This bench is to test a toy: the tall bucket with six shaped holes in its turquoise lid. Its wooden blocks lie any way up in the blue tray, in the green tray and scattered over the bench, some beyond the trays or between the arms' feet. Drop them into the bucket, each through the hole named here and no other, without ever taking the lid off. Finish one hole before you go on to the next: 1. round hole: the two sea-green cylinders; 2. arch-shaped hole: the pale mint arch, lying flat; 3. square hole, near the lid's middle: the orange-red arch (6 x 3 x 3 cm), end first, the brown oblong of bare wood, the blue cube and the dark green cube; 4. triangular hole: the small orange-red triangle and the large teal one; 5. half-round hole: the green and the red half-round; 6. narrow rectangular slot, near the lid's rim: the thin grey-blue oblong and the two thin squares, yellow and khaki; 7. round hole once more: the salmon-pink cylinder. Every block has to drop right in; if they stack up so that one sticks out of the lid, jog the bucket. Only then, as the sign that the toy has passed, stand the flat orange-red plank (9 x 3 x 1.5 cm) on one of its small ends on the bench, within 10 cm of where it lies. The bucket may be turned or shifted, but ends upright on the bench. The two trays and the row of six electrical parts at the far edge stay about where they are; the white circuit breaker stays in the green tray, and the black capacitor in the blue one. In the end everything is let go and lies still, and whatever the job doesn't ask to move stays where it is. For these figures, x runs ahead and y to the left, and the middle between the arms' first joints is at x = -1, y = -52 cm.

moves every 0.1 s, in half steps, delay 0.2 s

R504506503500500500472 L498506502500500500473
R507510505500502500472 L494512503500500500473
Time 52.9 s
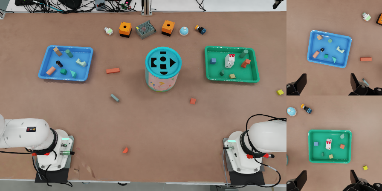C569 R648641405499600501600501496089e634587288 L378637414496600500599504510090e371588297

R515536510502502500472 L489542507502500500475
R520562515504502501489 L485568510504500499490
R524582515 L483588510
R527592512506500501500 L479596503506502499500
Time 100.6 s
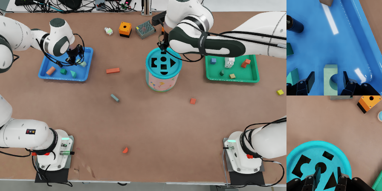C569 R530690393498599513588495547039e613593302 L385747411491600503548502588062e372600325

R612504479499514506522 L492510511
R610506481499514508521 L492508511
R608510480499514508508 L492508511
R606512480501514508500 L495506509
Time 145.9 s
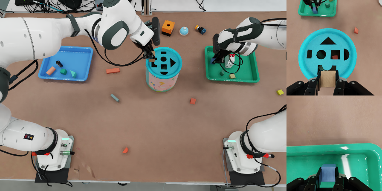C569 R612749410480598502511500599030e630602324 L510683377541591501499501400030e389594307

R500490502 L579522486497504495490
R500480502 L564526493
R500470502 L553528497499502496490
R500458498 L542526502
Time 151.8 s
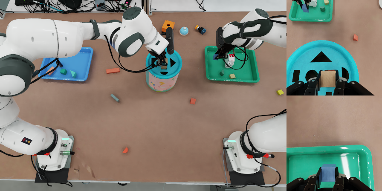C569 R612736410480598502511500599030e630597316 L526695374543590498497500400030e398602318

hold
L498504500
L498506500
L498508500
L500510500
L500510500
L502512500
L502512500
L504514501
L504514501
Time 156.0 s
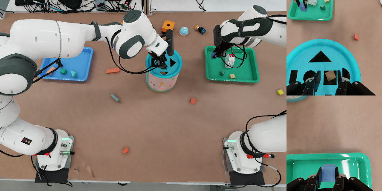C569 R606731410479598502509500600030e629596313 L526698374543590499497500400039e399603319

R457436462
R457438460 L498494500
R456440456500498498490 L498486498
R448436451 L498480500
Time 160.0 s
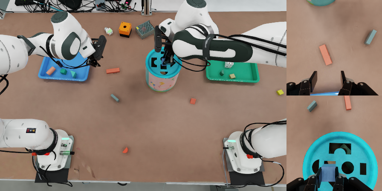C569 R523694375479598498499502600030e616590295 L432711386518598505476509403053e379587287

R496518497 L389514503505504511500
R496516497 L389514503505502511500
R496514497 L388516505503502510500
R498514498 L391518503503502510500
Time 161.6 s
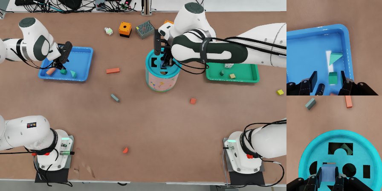C569 R523700375479598498499502600030e615591297 L375727391501600501478501402053e370588296

R498506498 L450520513500498500500
R498506498 L454518512500496500500
L460518509
L465516507
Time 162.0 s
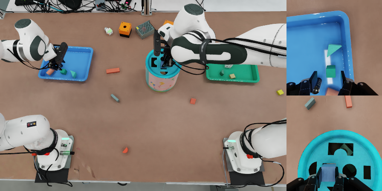C569 R522700375479598498499501600030e615591297 L367730392501600499481500402053e368588300

R504498503 L469514508502498500500
R504498503 L471514506
R504498503 L473514506
L475516505502498500500
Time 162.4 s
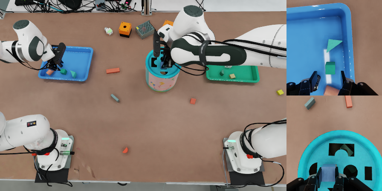C569 R522701375479598499499501600030e615591297 L364733392501600499483499401053e367589303

L477512505
L481508504
L483504504
L485502504
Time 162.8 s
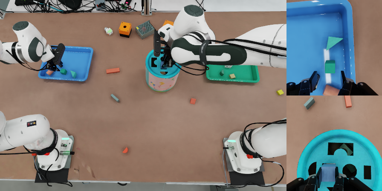C569 R522701375479598499499501600030e615591297 L362735392501600499484499401053e366590304

L485500504
L485500504
L488500502
L492500501
hold
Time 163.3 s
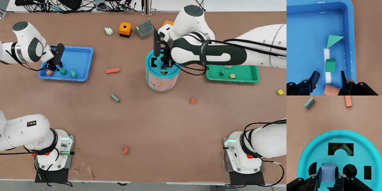C569 R522701375479598499499501600030e615591297 L361735393501600500484500401053e365590304

hold
hold
hold
R502498498500502498490
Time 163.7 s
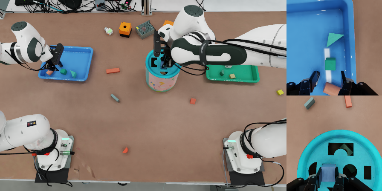C569 R522701375479598499499501600030e615591297 L360735393501600500484500401053e365590304

R502498498499502494490
R503498496497502492490
R501498494497502492490
R499498494497502494490
R495498495
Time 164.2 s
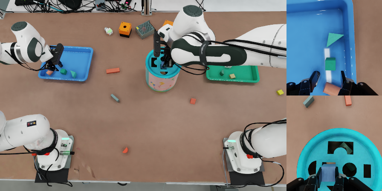C569 R523701375481598500499500600030e615591297 L360735393501600500484500401053e365590305

R494498497
R492498497
R492498497
R492498499
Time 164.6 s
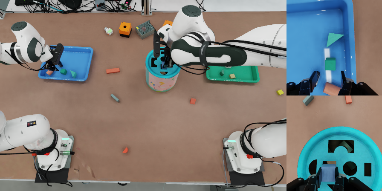C569 R524701375483598500500500600030e615591297 L360735393501600500484500401053e365590305

R492498501
R494502501
R495504503
R497506504
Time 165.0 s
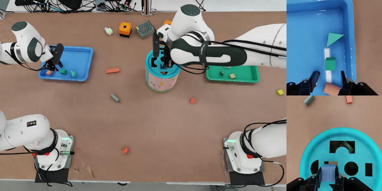C569 R523700374483599499500501600030e614591297 L360735393501600500484500401053e365590305

R499506504
R499504504
hold
hold
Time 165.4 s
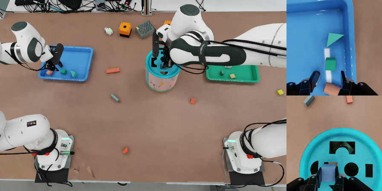C569 R523701374483599498500502600030e614591297 L360735393501600500484500401053e365590305

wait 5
R502502500
R502504500
R502506500
R500508500
R500510500
R500512500
R500514500
R498514500
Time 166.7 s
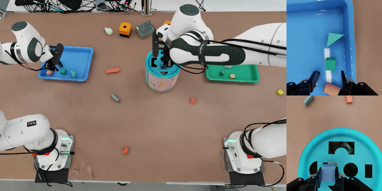C569 R523701374483599498500502600030e614591298 L360735393501600500484500401053e365590305

R498514500
R498514500
R498512502
R498510502
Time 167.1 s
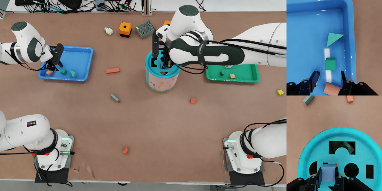C569 R523702374484599498500502600030e614592299 L360735393501600500484500401053e365590305

R498508502
R498508500
R498508500
R500508500
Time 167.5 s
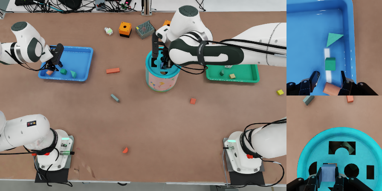C569 R523703374484599498500502600030e614592299 L360735393501600500484500401053e365590305

R502506498
R504504499
hold
hold
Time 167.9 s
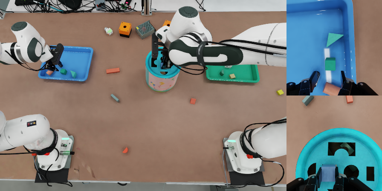C569 R522704375483599498500502600030e613592299 L360735393501600500484500401053e365590305

hold
hold
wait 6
R502498498500500500514 L502508500
R502498498500500500509 L502516500
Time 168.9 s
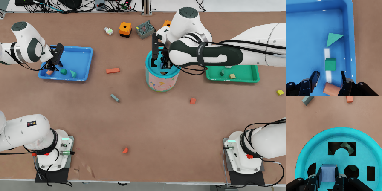C569 R523704374483599498500502600030e613592299 L360735393501600500484500401053e365590305

R502498498500500500509 L502526500
R502498498500500500505 L504536501
L504542503
L502542502
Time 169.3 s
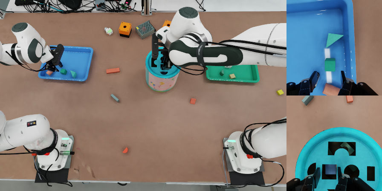C569 R523704374483599498500502600040e613592299 L360736393501600500484501401053e365590305

R502488498 L501540504
R502478498 L499536504
R502460498 L497532506
R503444496 L495528505
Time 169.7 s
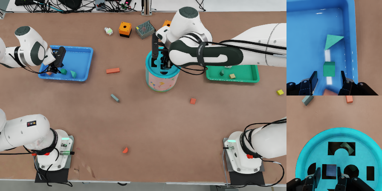C569 R522703375483599499500501600038e614592299 L361741392502600500484501401053e364592309

R524438485496502501500 L493526505
R542436475493506505500 L493526505
R563452464491508509500 L493526505
R579470454490508513500 L491528505
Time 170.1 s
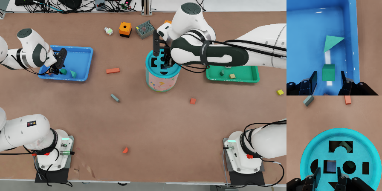C569 R524697374484599500500500600038e615590294 L362745392503600500483501401053e363593312

R590488448490508515500 L491526507
R595496442490508517500 L491524507
R593502442489508519500 L491520507
R588504443489510519500 L491518507
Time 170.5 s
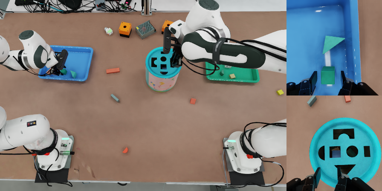C569 R535692370479598498506504600038e621587284 L362747392503600500483501401053e362594314

R584508445491510521500 L491514509
R580512446491510521500 L491512509
R578516448491512523500 L491510509
R575516450491512523500 L491508509
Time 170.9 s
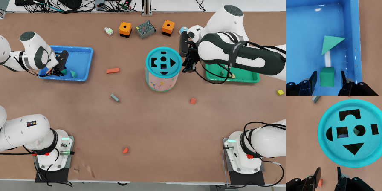C569 R549694363472596494511509599038e627586272 L362749392503600500483501401053e362595315

R574520449493512525500 L491508509499500506460
R571522451493512525500 L493508509499500506460
R567526451493512525500 L495506509499500504460
R565530452493514525500 L499506508498500502466
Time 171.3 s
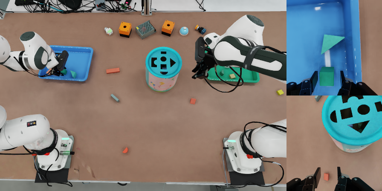C569 R562698356463592492516515597038e632587263 L361749392502600500483501401042e362595315

R559534456495514525500 L499506504498500500472
R556538459495514525500 L498506500498500500472
R551544465496512526500 L499506496498500500472
R547550468496512526500 L499504496
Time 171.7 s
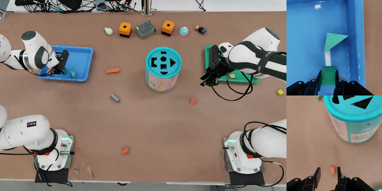C569 R574705349454588490521522595038e636588257 L361749393501600501483501401029e362595316

R540558473497512524500 L499504496
R533564478497512524500 L499504496
R522572485497510522500 L499500496
R515582492495508520500 L499494496
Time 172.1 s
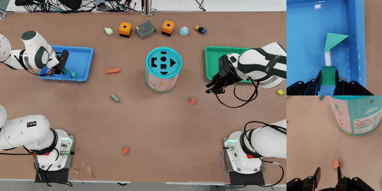C569 R582715342444582489524528593038e639588256 L361749393500600501483501401029e362595316

R506564503496504514500 L499494496
R499568510495502509500 L499484496
R492564515495502507500 L499476496
R487552518497500508500 L499472496
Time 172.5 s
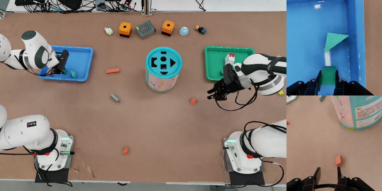C569 R586724338437577491524531592038e639587262 L361749394500600500483500401029e362595316

R487548524497500506500 L501460496
R486542528 L501450496
R486538530499500504500 L501444496
R486532528 L501438494
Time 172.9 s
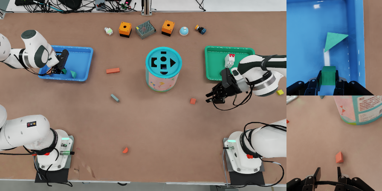C569 R586731336435575489523534591038e636586273 L361749394500600499483499401029e362595316

R488528529 L503440490
R488522529 L506442489
R488520529 L508444489
R488520529 L510448487
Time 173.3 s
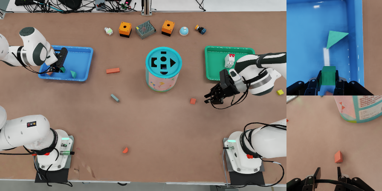C569 R585735336435575487522535591038e634586279 L360745394499600499484499401029e363594314

R488520527 L510450487
R490516527 L510456487
R490514527 L508462487
R490512527 L508466487
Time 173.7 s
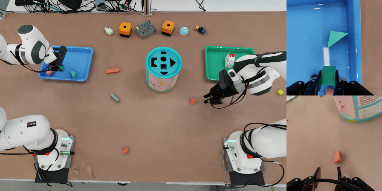C569 R584736336435575487522535591038e633586282 L360742395499600499484499401029e363593312

R490510527 L508468487
R490510527 L508470487
R493510521 L508468487
R496512514 L506470487
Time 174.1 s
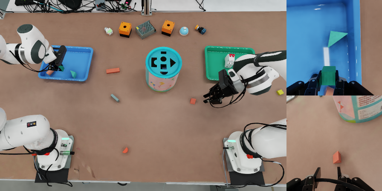C569 R584737337434574488522534591038e632586283 L360741395499600499484499401029e364592311

R499508506 L502476488
R500504502 L497484492
L499492496
R500494498
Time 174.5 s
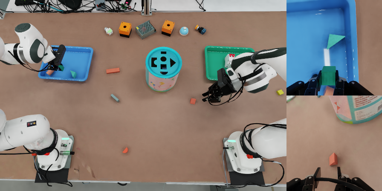C569 R583739340434574488523534591038e631587287 L361738393501600499483500401029e365591308

R498492498 L502504502
R498492498 L501506504
R498492498 L501506506
R498492498 L501506506
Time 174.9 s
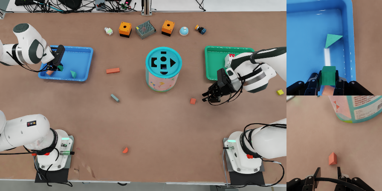C569 R583739340434574488523535591038e630587288 L361737392500600500483500401029e365590305

R498492498 L501506506
R498492498 L501506506
R498494498 L501506506
R498494498 L501506506
R499494496 L501506506
R501496496 L501504508
R501498494 L499502508
R501500492 L499500506
R501500494
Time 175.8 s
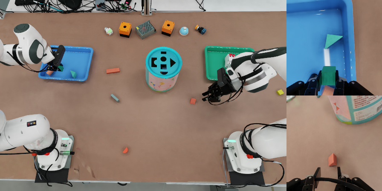C569 R583738340434574489522534591038e631587287 L361737392501600499483500401029e365591306

hold
hold
hold
hold
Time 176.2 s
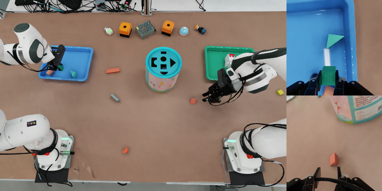C569 R583738339434574489522534591038e631587286 L361738393501600500483500401029e365591307

R496502501501500504500 L506490499500502500490
R492504503501502506500 L514480498500504500490
R490506503503502510500 L539464493500508500490
R490510503502502512500 L564448489500508500490
R492514501503500510500 L569444483500508502490
R496518501501500508500 L578436478500508502490
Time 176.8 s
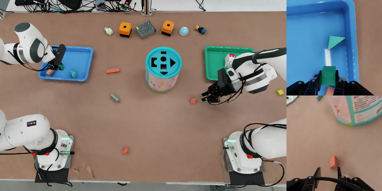C569 R582737340431572491523534591038e631587286 L363737394501600500482500402029e365591306

R498522502501500508500 L580436475
R498524502501500508500 L581440471498502502490
R500528502499500508500 L583442469497502504490
R500530502499500506500 L585444469
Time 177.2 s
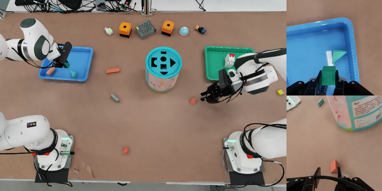C569 R580736340427568494523533592038e631587287 L375730394502600501476501403029e369589301

R502530502499500506500 L585446471500500502490
R501528504499500506500 L585448471
R501528504499500506500 L584448473500500502490
R503526506499500506500 L582448473
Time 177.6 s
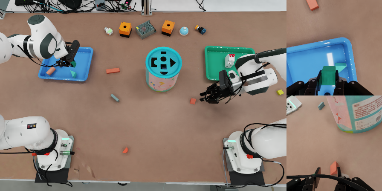C569 R579737340425565495523533592038e631587289 L388724392502600501473501404029e373588296

R503526506 L584448475
R503528508499500506500 L584448475
R503526508499500506500 L582450477
R505528511499500506500 L584452477
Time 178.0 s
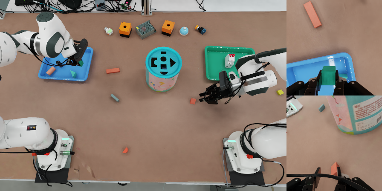C569 R578737340423563496523533592038e630588291 L402718390502600501471501404029e375587292

R505528511499500506500 L584452477
R504528513499500506500 L582454477498494502490
R504530513499500506500 L584454477498494502490
R504530515499502506500 L584454477498492502490
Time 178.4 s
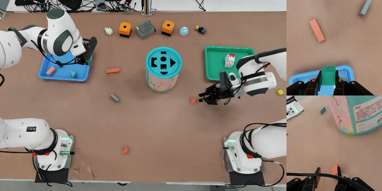C569 R577738339421561497522533592038e630588293 L415713388502600501471501404029e377587290

R504530515 L584456479500492502490
R504532515499500506500 L586458479500492502490
R502530514 L586462479497492504490
R504532515499500506500 L583464481497492504490
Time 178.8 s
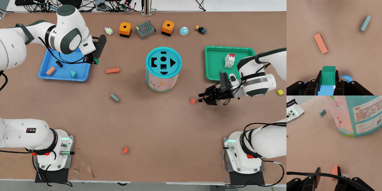C569 R577738339419558499522533592038e629589295 L429707386503600501472502404029e379587289

R502534514 L585468485497490504490
R502534514499500506500 L586472490497490504490
R502534514 L584474491497490504490
R500536514 L584476493497490506490
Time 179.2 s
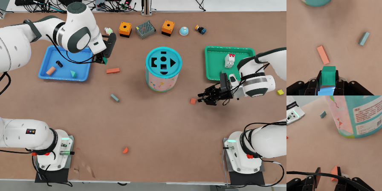C569 R576739339417556499522534592038e628589298 L443702383504600501475502403029e380587289

R500540514 L583476495499490506490
R498540512 L583478497499492508490
R497542510498496502500 L585478497499492508490
R495542507 L587478498499490508490
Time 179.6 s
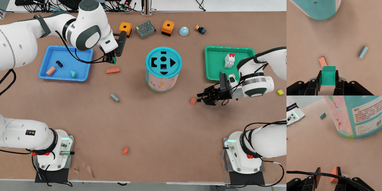C569 R575740340416554500522534592038e627590301 L456698381505600501478502402029e382588293

R493542507 L585478499499490506490
R493544507 L587480500499490506490
R491544505498494498500 L587482500499490506490
R491542505498494498500 L585482499501488506490
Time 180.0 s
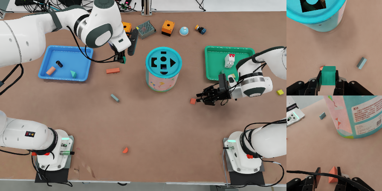C569 R575741341416554500521534592038e626591304 L470694379505600500481501402029e384590299

R491542505498494498500 L589484500501488506490
R492540503498494500500 L591484500501488506490
R492540503498494500500 L589486500501490506490
R492540501498494500500 L591488500501490506490
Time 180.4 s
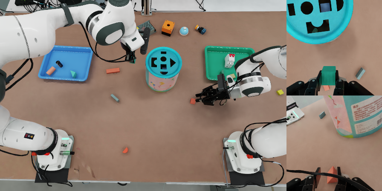C569 R574743341416554500521533592038e625592306 L484691377505600500485501401029e388593306

R492538501496494497500 L593492503501490506490
R492538501496494497500 L593492503501490506490
R494536501 L594498503501490506490
R494534501 L594502505503490506490
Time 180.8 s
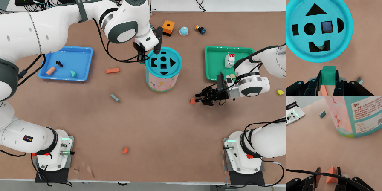C569 R573744341416554499520533592038e624593308 L498689375505600499487500401029e394598313

R496534501 L580504509503490506490
R496532499 L575512510503490506490
R498532500 L573516512503490506490
R501528496 L563522513505492507490
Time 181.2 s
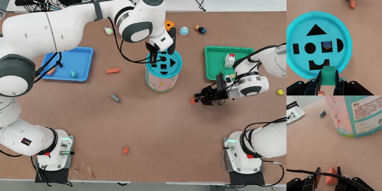C569 R573744341416554498519533592038e624594308 L510689373505600498489499401029e401604318

R503522492 L557526512505492507490
R503514492498500500461 L541530512505492507490
R503502494500502502461 L529530512507494507490
R502494498500502502462 L516526514507494507490
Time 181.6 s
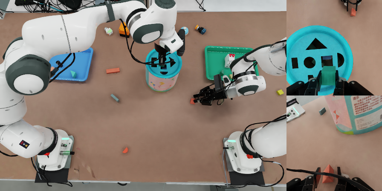C569 R572749342416555496518534592038e622596313 L521692372506600497491498400029e409611322

R502490502502502500478 L508524513507494507490
R504490503502502500483 L502518514507494507490
R504490503502502500483 L500516514509494507490
R504490503502502500483 L500512514509494507490
